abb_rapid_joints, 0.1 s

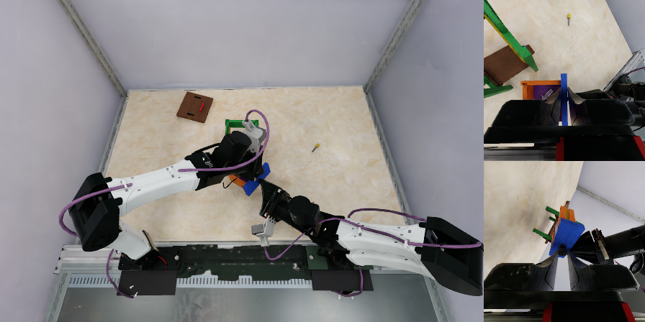R joints 63 55 8 29 12 -105, 203 -69 135, 61 72 -33, -4 44 90, 19. L joints -54 91 63 -10 0 -21, 253 -58 152, 46 -64 -61, -61 -73 31, 13. Camera -108 -19 862, 48 3 -88, 0 -100 -3
T_ROB_R: MoveAbsJ [62.7,55.2,7.7,28.6,12.5,-105.2], vmax, fine, tool0;
T_ROB_R: g_MoveTo 19.3;
T_ROB_L: MoveAbsJ [-54.0,91.2,63.4,-10.3,0.2,-21.4], vmax, fine, tool0;
T_ROB_L: g_MoveTo 12.6;

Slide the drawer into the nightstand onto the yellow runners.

T_ROB_R: MoveAbsJ [62.9,56.2,5.8,32.3,12.5,-112.9], vmax, fine, tool0;
T_ROB_R: g_MoveTo 7.1;
T_ROB_L: MoveAbsJ [-54.0,91.2,63.4,-10.3,0.4,-21.4], vmax, fine, tool0;
T_ROB_L: g_MoveTo 0.6;
